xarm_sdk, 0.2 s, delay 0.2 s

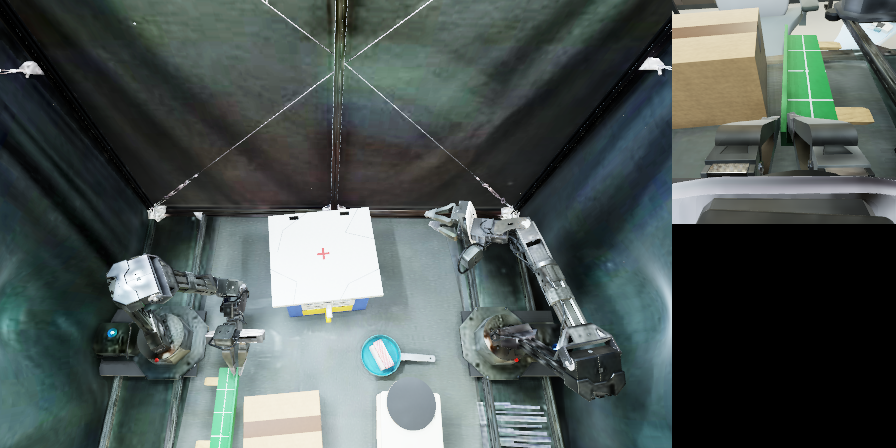R 253 -243 309, 29 86 -42, -14 -40 -91, 39. L -86 258 76, -91 -3 -42, -1 100 -5, 5. Camera -223 18 1238, 45 -2 -90, 0 -100 2
right.set_servo_cartesian([253.0, -243.0, 309.2, -114.9, 0.2, -18.6])
right.set_gripper_position(548)
left.set_servo_cartesian([-85.8, 257.6, 76.3, -173.0, -65.2, 174.2])
left.set_gripper_position(64)

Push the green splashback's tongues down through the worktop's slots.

right.set_servo_cartesian([252.9, -243.1, 308.8, -114.9, 0.3, -18.6])
right.set_gripper_position(553)
left.set_servo_cartesian([-32.2, 252.2, 160.7, -144.5, -59.2, 160.6])
left.set_gripper_position(0)
